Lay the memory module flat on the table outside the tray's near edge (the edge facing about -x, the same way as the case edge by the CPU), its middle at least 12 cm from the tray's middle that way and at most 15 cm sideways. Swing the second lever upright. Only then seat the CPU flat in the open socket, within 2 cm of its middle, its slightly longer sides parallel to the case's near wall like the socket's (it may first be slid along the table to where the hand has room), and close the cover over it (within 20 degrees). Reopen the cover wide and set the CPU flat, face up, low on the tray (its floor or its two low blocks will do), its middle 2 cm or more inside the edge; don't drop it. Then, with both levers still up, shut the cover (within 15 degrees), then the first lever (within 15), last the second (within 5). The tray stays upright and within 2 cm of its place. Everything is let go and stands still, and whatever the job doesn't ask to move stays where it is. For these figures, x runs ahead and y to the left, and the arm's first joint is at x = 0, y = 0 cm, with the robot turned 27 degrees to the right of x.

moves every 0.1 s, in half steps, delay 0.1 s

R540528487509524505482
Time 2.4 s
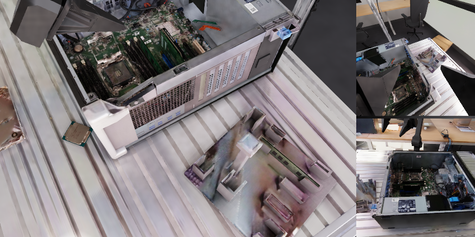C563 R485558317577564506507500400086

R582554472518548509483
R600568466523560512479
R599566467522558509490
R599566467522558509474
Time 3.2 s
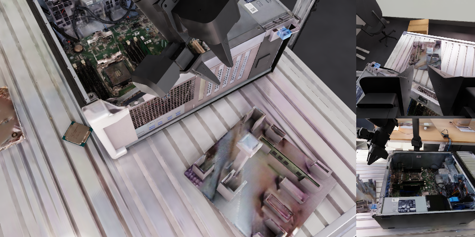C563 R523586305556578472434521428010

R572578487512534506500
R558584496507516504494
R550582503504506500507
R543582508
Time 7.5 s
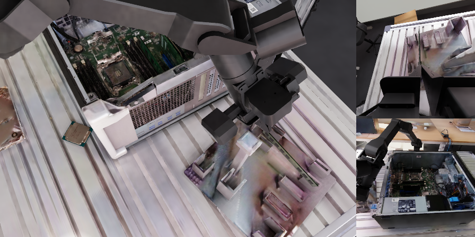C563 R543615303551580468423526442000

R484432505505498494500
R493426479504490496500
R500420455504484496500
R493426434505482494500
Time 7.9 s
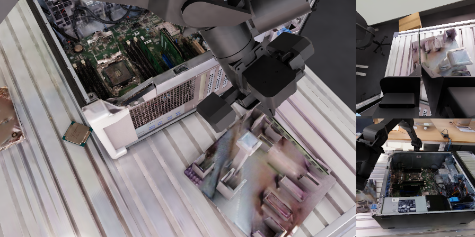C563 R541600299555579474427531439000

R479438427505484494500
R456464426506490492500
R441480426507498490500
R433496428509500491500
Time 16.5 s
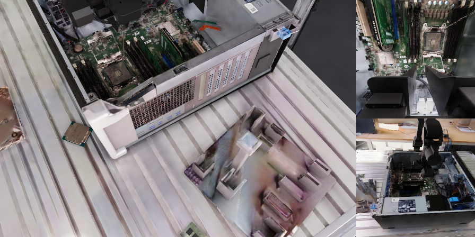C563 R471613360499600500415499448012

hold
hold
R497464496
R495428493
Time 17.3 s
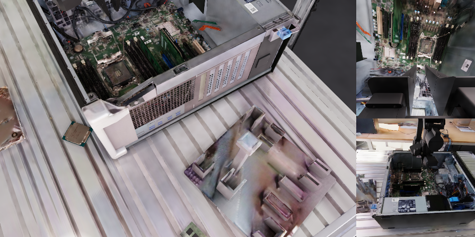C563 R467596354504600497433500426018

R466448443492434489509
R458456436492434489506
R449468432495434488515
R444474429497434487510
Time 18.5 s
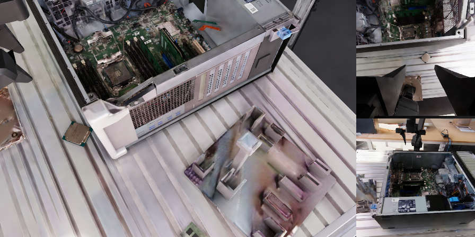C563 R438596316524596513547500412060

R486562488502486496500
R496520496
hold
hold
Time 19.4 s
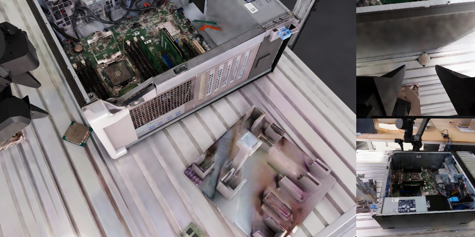C563 R442614311542590513533498406065

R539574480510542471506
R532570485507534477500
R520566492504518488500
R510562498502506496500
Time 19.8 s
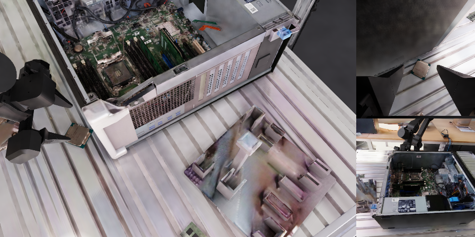C563 R449629308559581506509501400070

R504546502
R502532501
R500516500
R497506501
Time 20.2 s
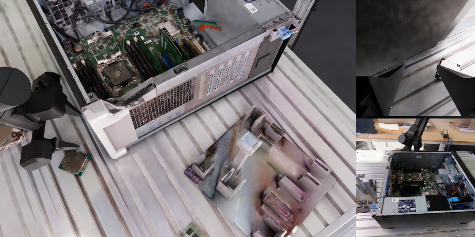C563 R450636308559581506510500401070

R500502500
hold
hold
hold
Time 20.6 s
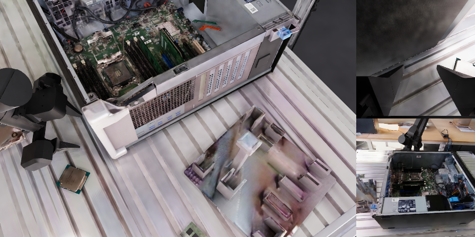C563 R450636308559581506510500401070

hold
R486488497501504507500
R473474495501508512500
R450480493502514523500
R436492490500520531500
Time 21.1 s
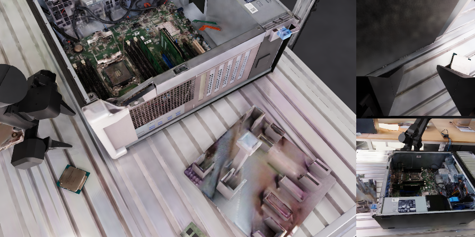C563 R444633307552585504505502400070

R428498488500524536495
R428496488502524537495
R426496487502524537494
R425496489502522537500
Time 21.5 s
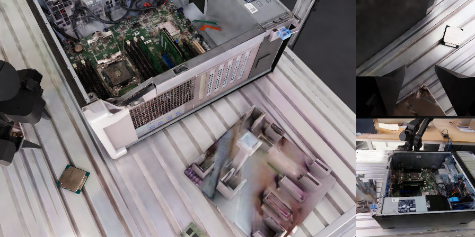C563 R431632305531595498490502401063

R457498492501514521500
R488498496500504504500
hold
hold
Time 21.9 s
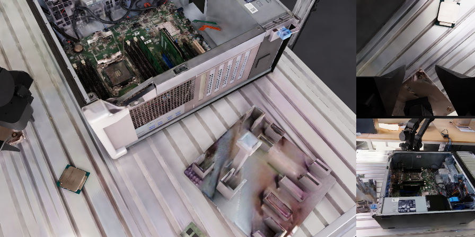C563 R424632304519598496482500402063

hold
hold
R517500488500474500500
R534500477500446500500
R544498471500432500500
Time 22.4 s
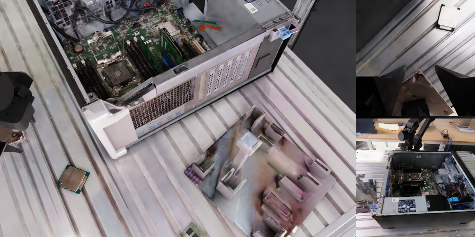C563 R427632302521598500499500400063

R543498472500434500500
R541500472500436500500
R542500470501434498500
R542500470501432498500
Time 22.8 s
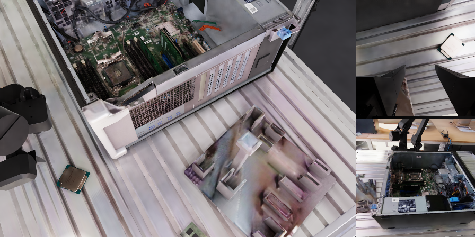C563 R435632296517598509544501410063

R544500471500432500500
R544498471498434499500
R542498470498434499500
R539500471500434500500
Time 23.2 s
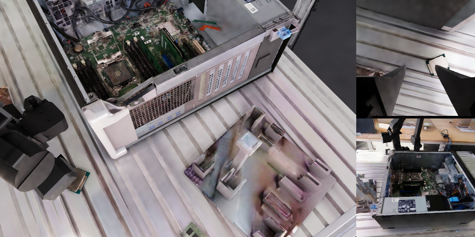C563 R444632290511598516580501439063

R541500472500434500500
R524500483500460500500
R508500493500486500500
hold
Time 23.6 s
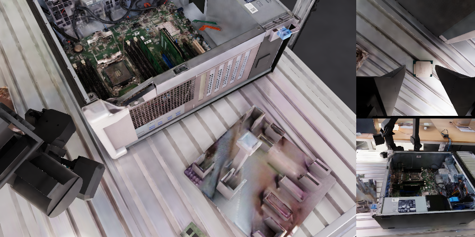C563 R449632287506598519594501466063

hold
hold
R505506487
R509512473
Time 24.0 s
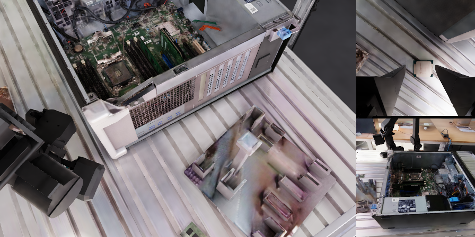C563 R449633286506598519594501465063

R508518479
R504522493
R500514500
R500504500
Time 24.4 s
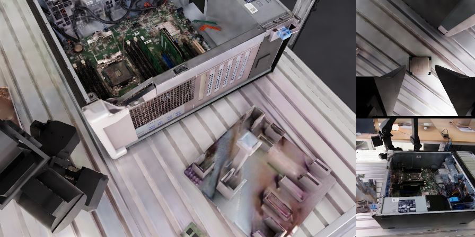C563 R450636283506598519594501466063

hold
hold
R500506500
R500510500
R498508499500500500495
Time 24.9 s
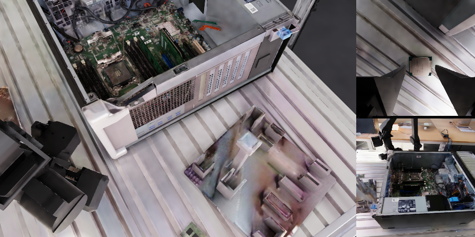C563 R450637283506598519594501466063

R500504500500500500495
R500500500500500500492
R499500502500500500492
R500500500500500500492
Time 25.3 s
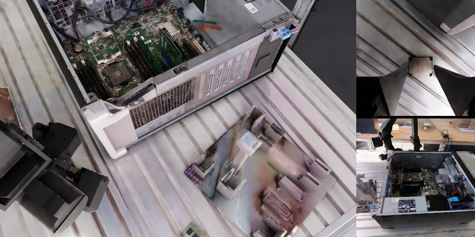C563 R450637283506598519594501465051

R500500500500500500492
R500500500500500500495
R500500500500500500495
R500492500500500500495
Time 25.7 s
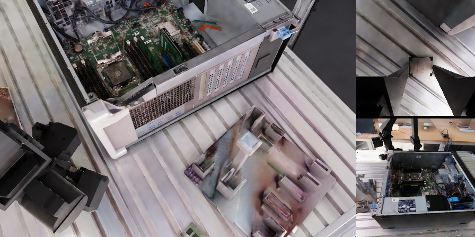C563 R450637283506598519594501465049

R500484500500500500506
R503488499
R500496500
hold
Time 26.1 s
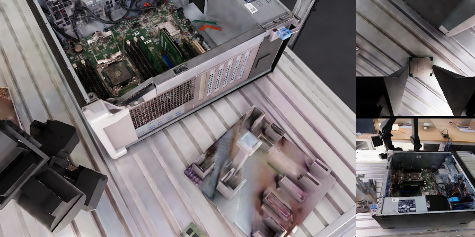C563 R450635283506598519594501466049

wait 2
R487496504500528500500
R474494512500558500500
R471498512502572501500
R478500509500572500500
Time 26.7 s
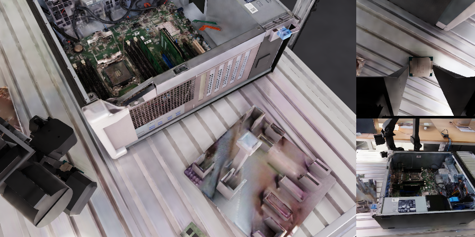C563 R446635285511598516578501438049

R481500506500570500500
R481502506500572500500
R484500505500572500500
R484500505500572500500
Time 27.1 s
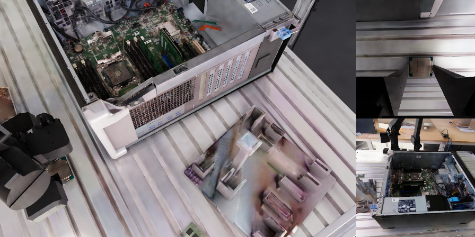C563 R442635286518598508539501408049

R485500504500572500500
R484502505500572500500
R487504504500572500500
R487504504500570500500
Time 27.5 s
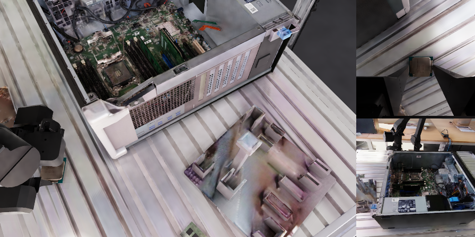C563 R439635287519598499490500400049

R490508502500554500500
R492512503500536500500
R496508500500516500514
R497504501500506500514
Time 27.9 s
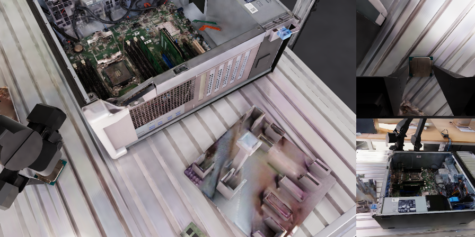C563 R438636288518598493463501407054

R498500499500500500509
hold
hold
hold
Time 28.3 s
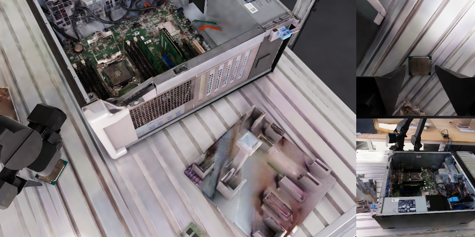C563 R438636288518598493463500407062

hold
R500486500502500505506
R500472500503500508506
R500486500508498524500
R496510500516498539500
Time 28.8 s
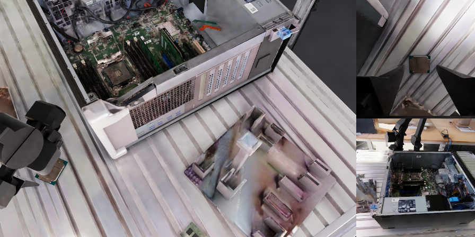C563 R438633288510599496464500407068

R499520497512498526500
R499522497503500508500
R500514500
R500504500
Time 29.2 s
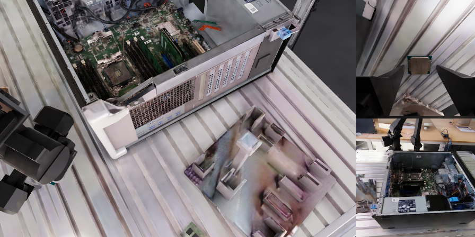C563 R438637288499600501464500407068

hold
hold
R501504503500500500495
R501506503500502500495
R501506503500502500492
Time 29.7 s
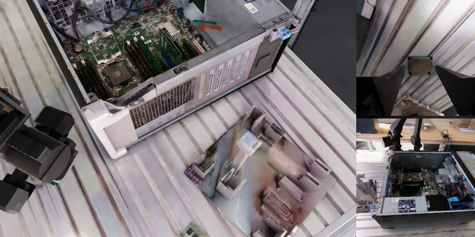C563 R438638288499600501464500407060

R500502500500500500492
R497500501502500501495
R497500501502500501492
R500500500500500500492
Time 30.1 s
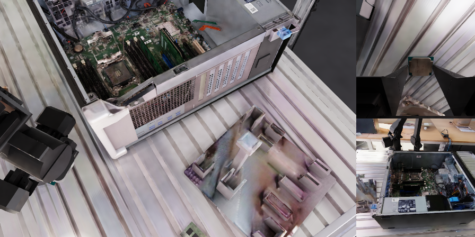C563 R437638288499600501463500407050

R502500501500500500492
R500500500500500500495
R500500500500500500495
R500470500500500500506
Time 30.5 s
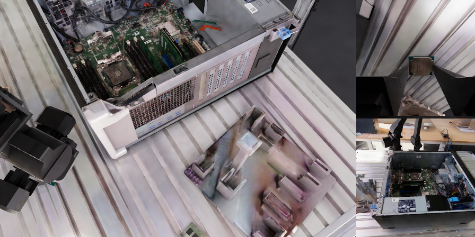C563 R438638288499600501463500407049

R500440500
R500454500
R500486500
hold
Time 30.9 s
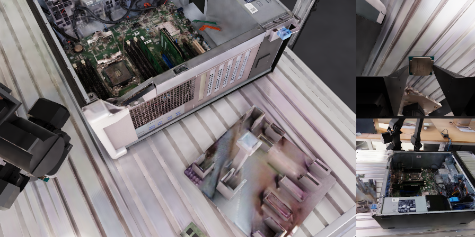C563 R438630288499600501463500407049

hold
hold
R499440506499480497500
R498382513498460495500
R499354520497448492500
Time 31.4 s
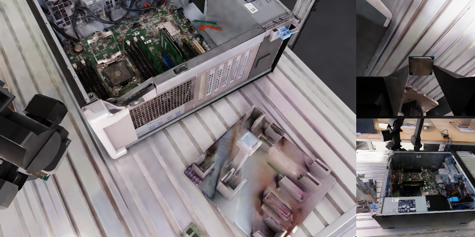C563 R438623288500600500471500404049

R501356525499448493500
R522368549500448487500
R535382573503448486500
R549408599504450484500
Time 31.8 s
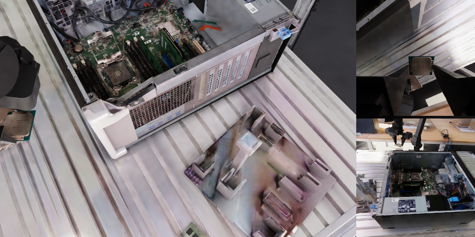C563 R442593298509600502513501401049

R559426610505452482500
R567454621503460490500
R570472623499466497500
R575502623495472506500
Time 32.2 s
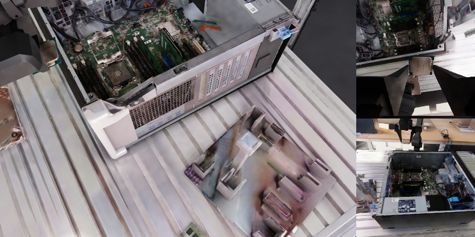C563 R454582322514599507541501409049

R577524617493478514500
R564564595492486516500
R549590572492490516500
R524614537493494514500
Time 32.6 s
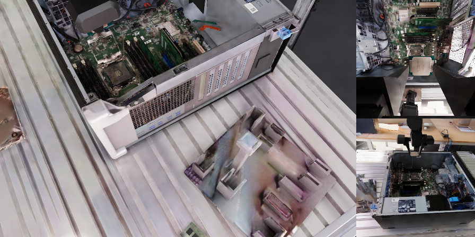C563 R467594342503600503552501415049

R507622513493498510500
R500610500496500504500
R500594500
R500582500
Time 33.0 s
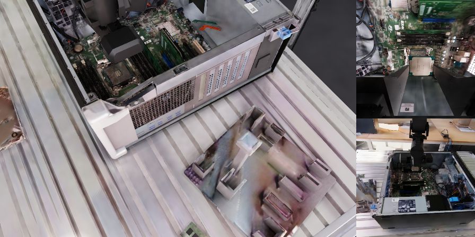C563 R468616343499600499553500415049

R500578500
R500546500
R500514500
hold
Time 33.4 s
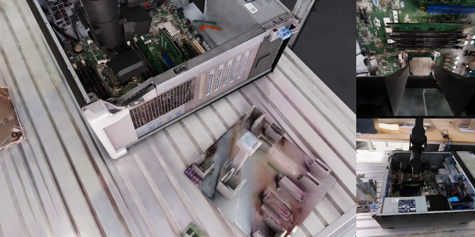C563 R468626343499600500553500415049

hold
hold
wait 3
R494516499499502502500
R487530498
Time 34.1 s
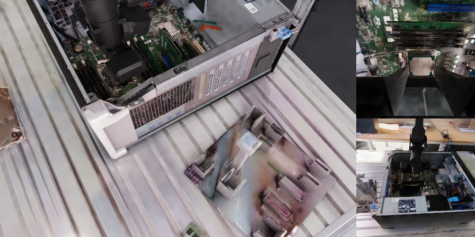C563 R468626343498600499553500415049

R490530497
R496520498
R500508500
hold
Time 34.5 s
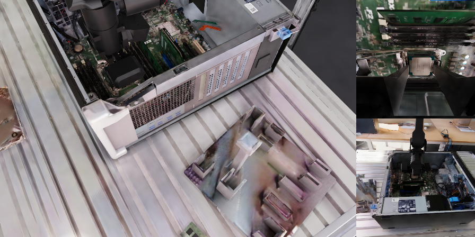C563 R466630343498600499553500415049

hold
hold
R498500499500502500514
R500498500500502500506
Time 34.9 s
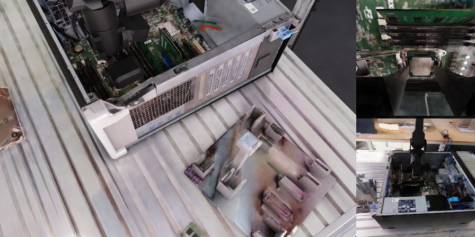C563 R466630343498600499552500415054

hold
R498500504502500501495
R499502497500500500506
hold
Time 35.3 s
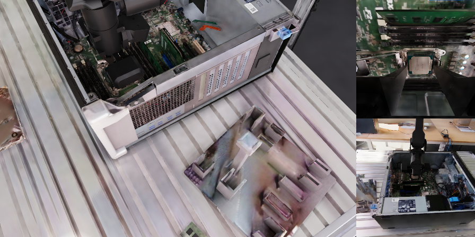C563 R466630343498600499552500414055

hold
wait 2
R497474505
R495448511
R486432531501500498495
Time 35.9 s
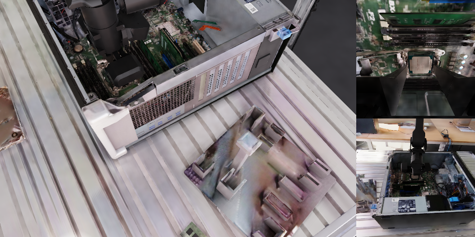C563 R466626344498600499552500415055

R477434549501500498495
R468448564501498498492
R463464569500498500492
R468494558500500500492
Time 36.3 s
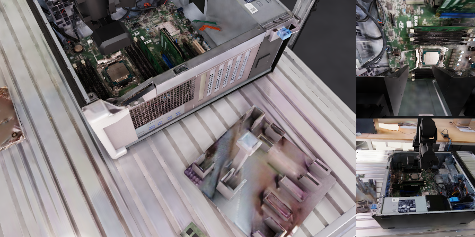C563 R460615355498600499553500415036

R475518546500502500492
R487536521500502500492
R496540507500500500492
R504524497500500500492
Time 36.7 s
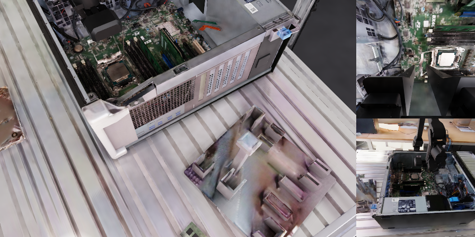C563 R456621361498600499552500415031

R504506496500500500492
R510488485501500498496
R518478473501500498492
R523478464500500500494
